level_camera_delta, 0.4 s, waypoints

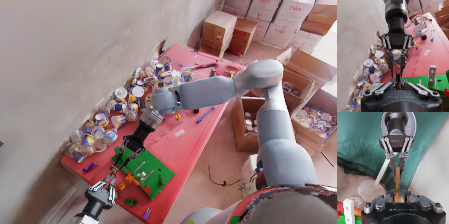R -184 670 256, -58 46 -68, -81 -45 38, 19. L -189 658 229, 16 44 88, 81 46 -38, 8. Camera 906, 0 80 60, 100 0 0

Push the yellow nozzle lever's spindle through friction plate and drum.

R511490514500500500501 L500500500500500500492
